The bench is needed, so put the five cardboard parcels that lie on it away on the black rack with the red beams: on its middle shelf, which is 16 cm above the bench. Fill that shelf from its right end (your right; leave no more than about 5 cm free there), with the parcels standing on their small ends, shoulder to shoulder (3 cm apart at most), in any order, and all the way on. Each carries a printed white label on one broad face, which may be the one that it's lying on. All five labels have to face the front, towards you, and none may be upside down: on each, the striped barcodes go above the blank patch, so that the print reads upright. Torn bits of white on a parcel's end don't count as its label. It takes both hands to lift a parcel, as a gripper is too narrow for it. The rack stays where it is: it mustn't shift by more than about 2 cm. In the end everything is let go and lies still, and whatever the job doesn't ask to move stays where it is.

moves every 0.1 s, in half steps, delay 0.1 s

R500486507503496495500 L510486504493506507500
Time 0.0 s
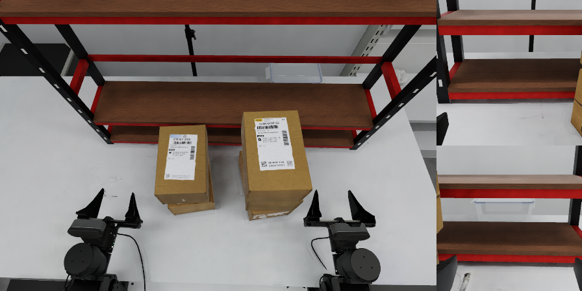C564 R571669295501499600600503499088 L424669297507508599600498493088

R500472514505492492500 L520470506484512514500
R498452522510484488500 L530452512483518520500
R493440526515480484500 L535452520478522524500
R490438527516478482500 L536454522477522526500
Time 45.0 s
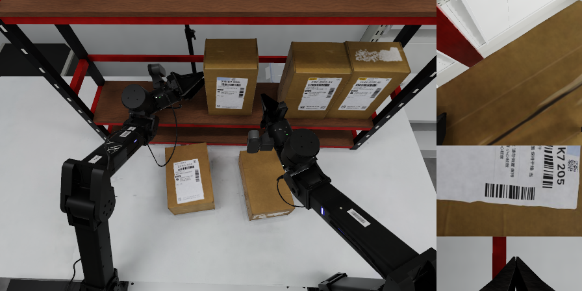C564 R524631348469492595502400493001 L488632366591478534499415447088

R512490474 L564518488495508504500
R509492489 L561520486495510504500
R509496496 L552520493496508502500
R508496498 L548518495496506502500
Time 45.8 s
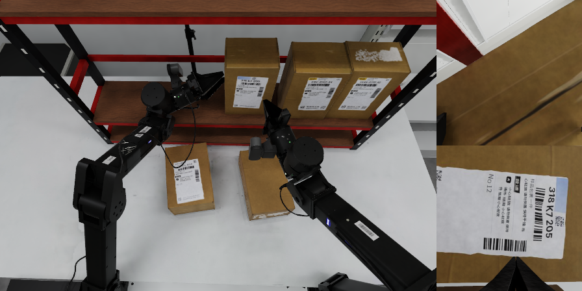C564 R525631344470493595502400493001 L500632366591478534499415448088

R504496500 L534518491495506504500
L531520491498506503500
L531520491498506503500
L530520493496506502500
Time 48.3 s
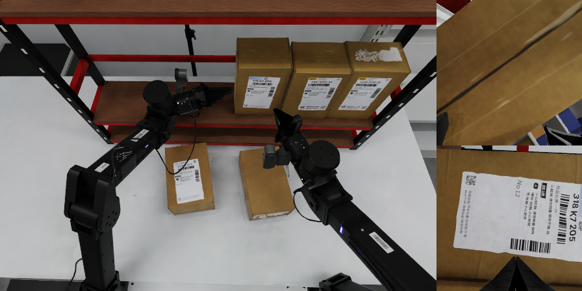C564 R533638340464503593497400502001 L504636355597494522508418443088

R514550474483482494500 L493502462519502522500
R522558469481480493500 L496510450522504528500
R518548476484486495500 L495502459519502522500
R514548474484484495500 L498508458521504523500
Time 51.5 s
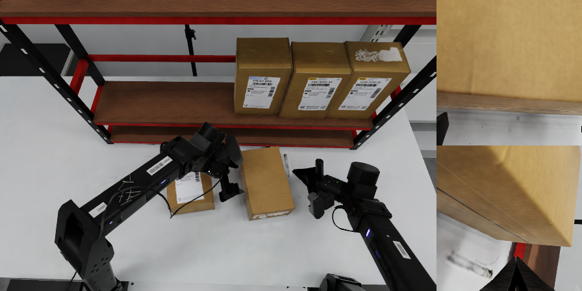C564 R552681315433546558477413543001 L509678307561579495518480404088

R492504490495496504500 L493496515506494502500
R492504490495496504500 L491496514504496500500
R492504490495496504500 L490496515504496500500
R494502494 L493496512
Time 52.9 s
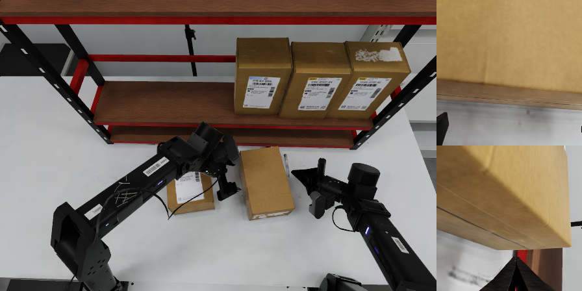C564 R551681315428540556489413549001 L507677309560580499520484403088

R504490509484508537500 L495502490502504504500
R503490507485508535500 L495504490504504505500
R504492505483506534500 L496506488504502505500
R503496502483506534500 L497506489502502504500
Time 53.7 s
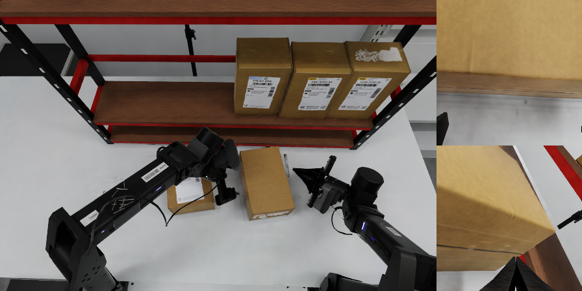C564 R551680316419517556530431566001 L506678306556583502519490402088

R502502497481502526500 L503510492502502504500
R500506493482500524500 L507512493
R500510493483500523500 L510514495503502502500
R498514492483500520500 L512522496
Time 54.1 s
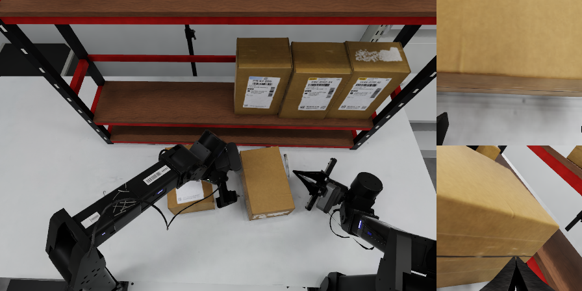C564 R551682315416510554540445573001 L506679305555584503518492402088

R496516491484500518500 L512526496502500504500
R495518490485500516500 L511534497
R495516490486500515500 L511536497
R495514490487500513500 L510540499
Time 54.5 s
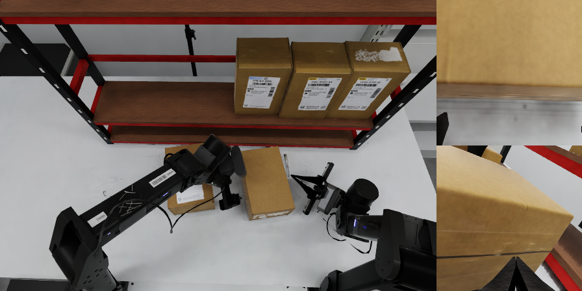C564 R550685313415506552545458579001 L508683305554584505517495402088

R493516489487500513500 L508538498
R483510489490500508500 L519528500
R473504490495500504500 L531516503
R471502486498496503500 L541496502503504492500
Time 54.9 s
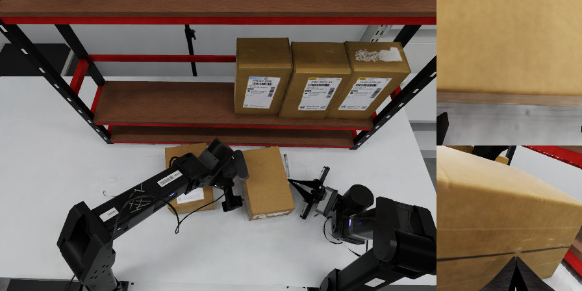C564 R547688310413504549546467583001 L511688305553585505517495402088

R474500481499490502500 L544484502504506486500
R472498473498484503500 L554472501506508480500
R462500462498476503500 L566462504508510472500
R458494454500472504500 L573450504510512469500
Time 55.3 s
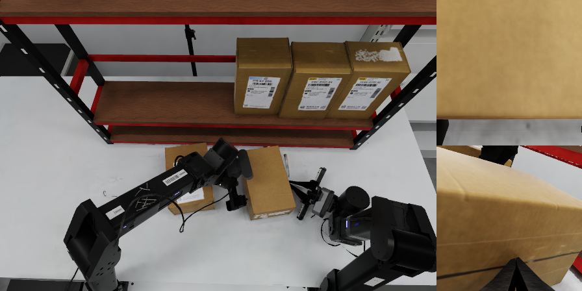C564 R545688310414504550546468582001 L513688306553585505516495401088

R455490448500468504500 L583438503512514463500
R453478447505466503500 L580426501511514460500
R451468446509462501500 L578412497512514458500
R443448440516458501500 L565390491502510452500
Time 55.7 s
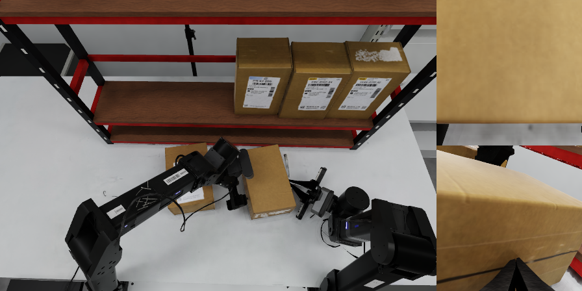C564 R545686310415504552548467581001 L513688306553585505517495402088

R437436434522456499500 L552370485495508445500
R433432434522456499500 L544366483482506439500
R432438436517456499500 L539372487476502437500
R432446438513458499500 L534380491472500440500
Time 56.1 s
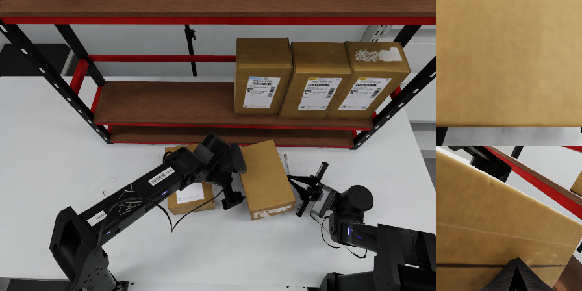C564 R541674310413499550545455577000 L510679303561579499521482404088

R432450438513458499505 L529384495472498442500
R430452442513460499505 L525386502475496446500
R428452442511460497505 L517390506475494449500
R425450443511462497505 L511394512476492452500
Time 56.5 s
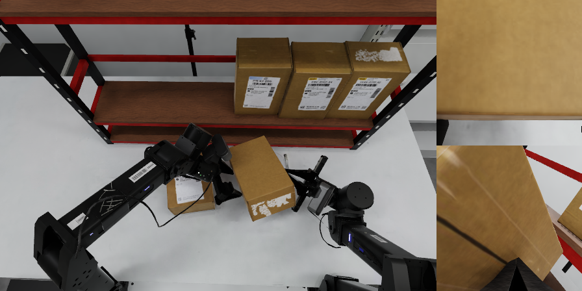C564 R537663311414495551546449573000 L507668301574566488525456414088

R423452442513462499505 L507400516475492453500
R418450443515462498505 L502406520476490459500
R416446442517462496505 L497412519476490463500
R413442443518464497505 L493418522476488466500
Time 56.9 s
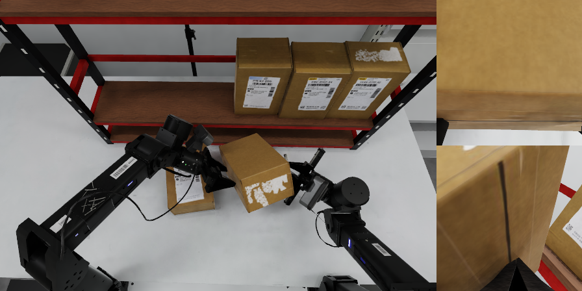C564 R533656314417493556550447568000 L503659302584552484526435429088

R410440441518464497505 L490424524476488471500
R406436443520464498505 L487430528476488475500
R404432442522464499505 L486434526475488480500
R400428442522466499505 L483438527476486482500
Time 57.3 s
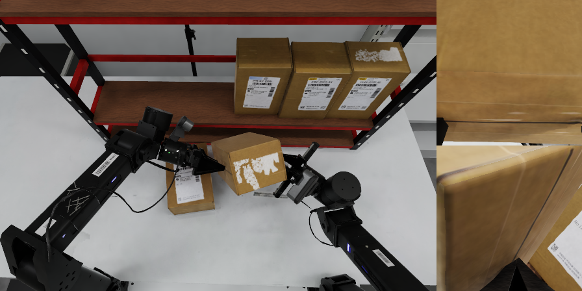C564 R526647318423492563556444561000 L496647307593535485524415452088

R396424439523466501505 L481442526474486486500
R393422442524468499505 L480444528471484486500
R390420445524468499505 L478448527470484488500
R386418449523470501505 L477450528469484490500
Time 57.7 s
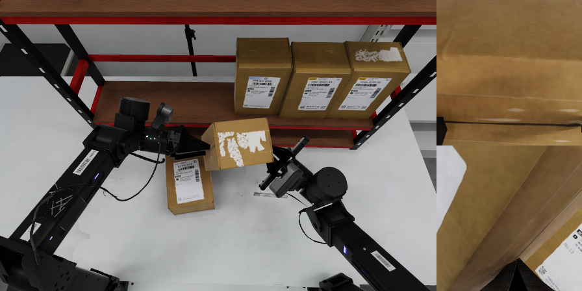C564 R518640321430491570561441553000 L488636313597524492522406475088

R381418453522474499505 L477454528466486490500
R389426451522472499505 L487464520472492492500
R400436449521466501505 L500474507481498493500
R408444447519462503505 L511482497485504493500
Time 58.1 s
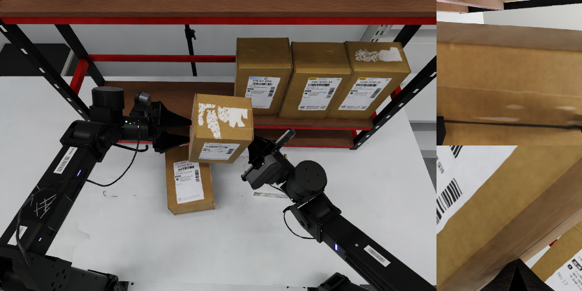C564 R510634325438492578564438545000 L479629321598519503520402496088

R410448443518460502505 L515484495490506494500
R411448439518458502505 L516484493494508494500
R412450437517458503505 L517486492497508493500
R411452439517456503505 L517488492495508492500
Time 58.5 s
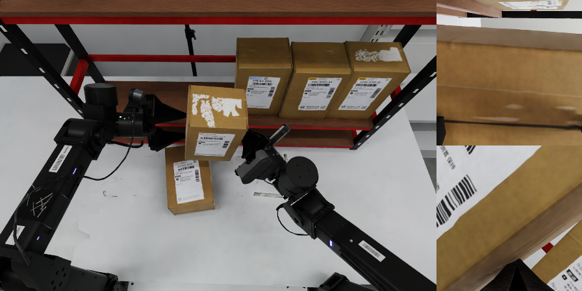C564 R508631327442492581565436540000 L477627324598518506518402503088

R411454439517456503505 L518486490494508494500
R409452438517456503505 L519484488494510494500
R413456436517454503505 L522488483497512493500
R417462433516452505505 L526494481499512494500
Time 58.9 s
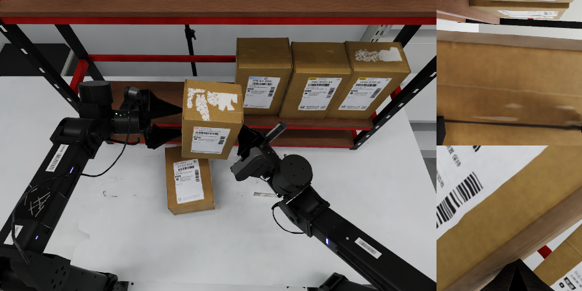C564 R506630328445492583566435538000 L475626326598517509517402507088

R419462433514450504505 L529494480500514496500
R421460431516450505505 L530492479502514497500
R419460430516450505505 L528492478503514495500
R419460430516450505505 L528494478503514495500
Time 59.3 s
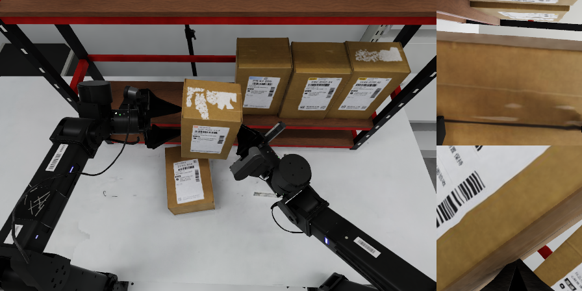C564 R505630328445492583566434538000 L475626326598517509517402508088

R421462431516450505505 L530492479503514495500
R421460431516450505505 L530492479503514495500
R419460430516450505505 L528492478503514495500
R398456452516460501505 L513484499497506493500
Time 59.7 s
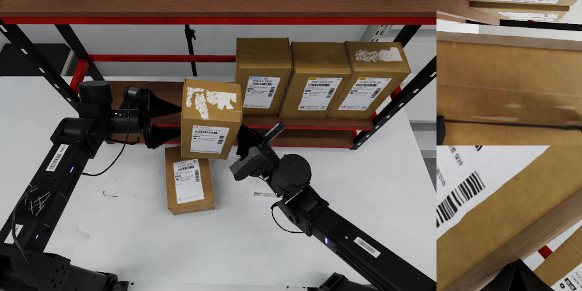C564 R505630328445492583565434537000 L475626326598517509516402508088

R378450473517470496505 L497474519494498491500
R381454468517468496505 L504476517495500492500
R386466475516468493505 L512484522501500491500
R383474490515470491505 L515490528504498490500
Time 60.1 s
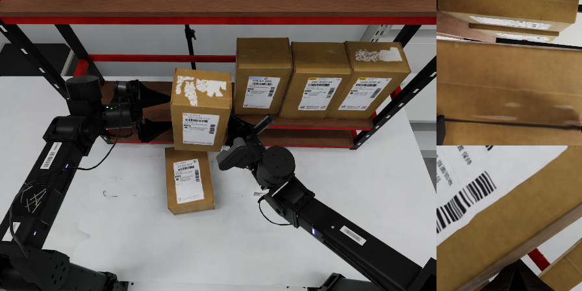C564 R501627334452493587566431531000 L470624332597516517514402513088

R382478489513470491505 L518490528505500492500
R384484493514468490505 L525494528508500491500
R385488503515468488505 L531496529512500489500
R388488493514462490505 L537496516512504489500
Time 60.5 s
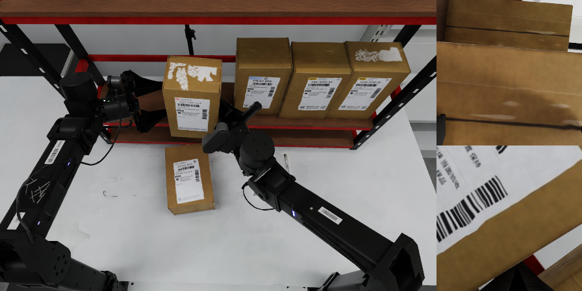C564 R496628345463494593563425520000 L465625344593513533509401513088

R392494498512462489505 L545498514511506490500
R395496509512464489505 L550500518512506489500
R396504515512466489505 L554504520514504490500
R402510514510466488505 L561508515511508493500
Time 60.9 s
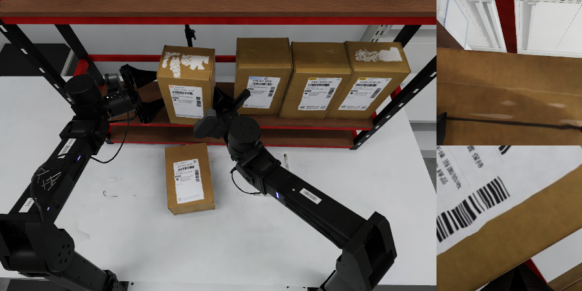C564 R493630356468495595557419515000 L461629357586508550504401510088

R406510514509468489505 L567506509511510493500
R409510495507466493505 L571502488510520495500
R411510477507462497505 L575500471508528498500
R410518467502462497505 L575506460503532499500
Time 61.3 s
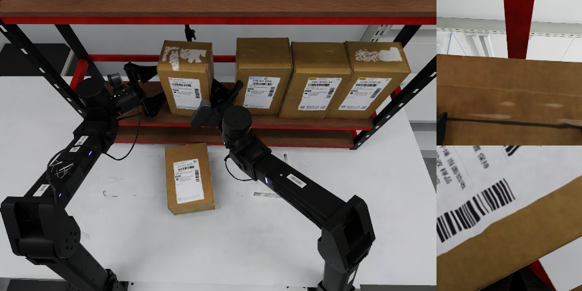C564 R492633364472496596552416512000 L460633366580506560501400508088

R408530466499460494505 L573516459501532498500
R418532469499464494505 L567518462498530499500
R427536473496468495505 L560520465498528499500
R452532482496476495505 L542522475496520500500
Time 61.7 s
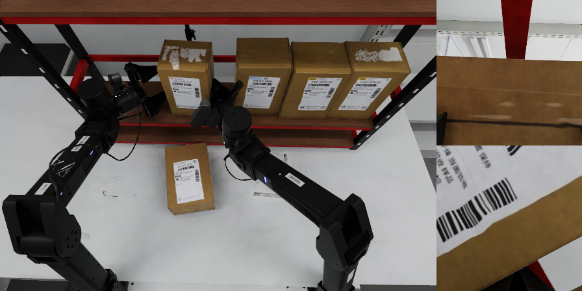C564 R492633365472494596553416510000 L460633366579504561501400506088

R478528493496486495505 L526520485496512500500
R500526500496494495505 L511522493493508500500
R524520508495502497505 L497522501493502500500
R525502476498502499505 L499520502493504500500
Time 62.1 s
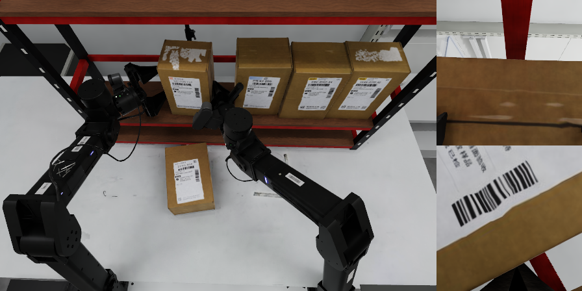C564 R492637365470497595551415513000 L460634366579504561501400506088

R524484444502504501505 L504518500496504500500
R519478455504504505505 L504512500
R514478452504504505505 L513510501
R516486441502506504500 L521510501497504501500
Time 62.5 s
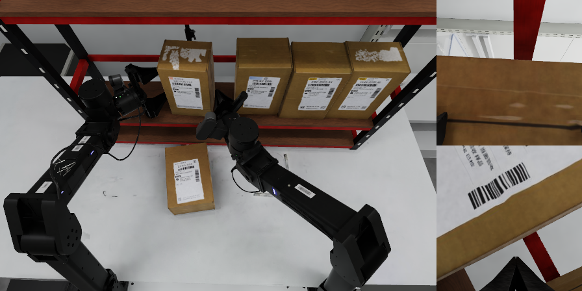C564 R495636356468498595550415515001 L460635366580505560501400507088

R518482452503508502500 L521508501
R513478468505506503500 L537508497497506501500
R514486478503506502500 L551510494500508500500
R515488484501506503500 L557510491500508500500
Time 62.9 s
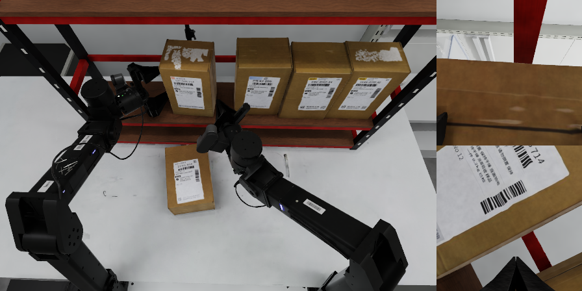C564 R496635347469498595550414514001 L463635367579505561501400508088

R513488487502506504500 L549510490498508499500
R510492492 L536510495497506501500
R510494499 L530510498
R511492502502506504500 L530510498
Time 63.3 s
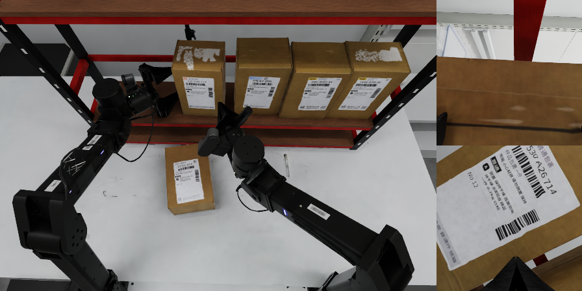C564 R496634345469498595550414514001 L469635366581505559501400508088

R511490502502504504500 L531510496
R511490502502504504500 L531510496
R509490501502504504500 L529510495
R506494502 L527510495
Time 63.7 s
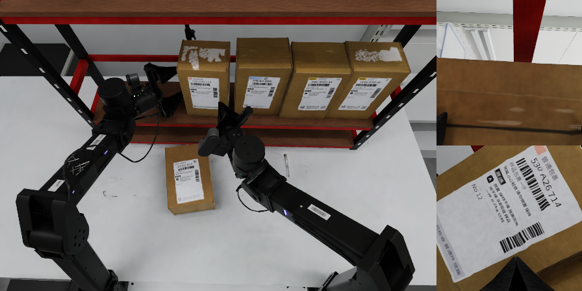C564 R497633345470497595550415514001 L472635366580505559501400508088

R504496500 L521510497
L517512496
L514512497
L512510496
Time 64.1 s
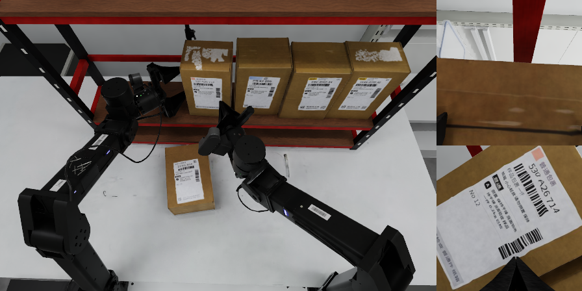C564 R497633345471496596551415513001 L474635366581505559501400508088

L512510496
L514512497
L511510497
L509506496
L504502498
hold
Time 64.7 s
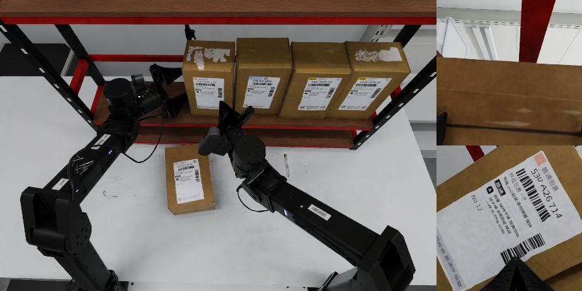C564 R497633345471496596551415512001 L475636366581506558501400508088

hold
R500502500 L484500499502500501500
R498504499498500496500 L466502502502496504500
R494516494491494492500 L466502483510502514500
R491526492487490487500 L462498471517504522500
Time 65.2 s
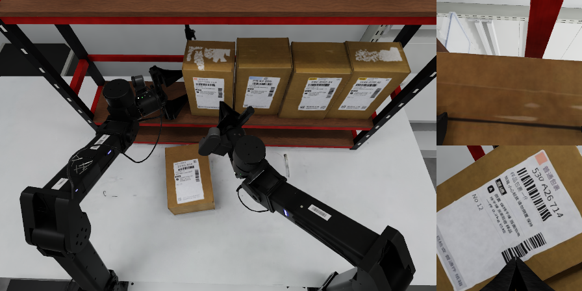C564 R497633345471498596551415513001 L474638365583508556503400509088

R486534489485484483500 L466494457525510528500
R485540486481482481500 L468502454526512530500
R486542484480482480500 L470510453526512533500
R488544485480482480500 L470512453527514531500
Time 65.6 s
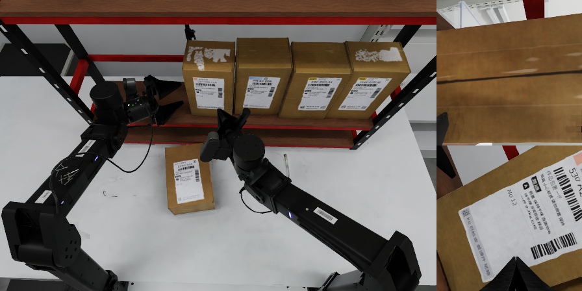C564 R496639342463510592541413526001 L470639355586515548519402495088

R489540484480482480500 L472514454529514533500
R489538484480480480500 L471518456529514533500
R488536481478480479500 L475522458529516533500
R490538482478480479500 L475526458529516530500
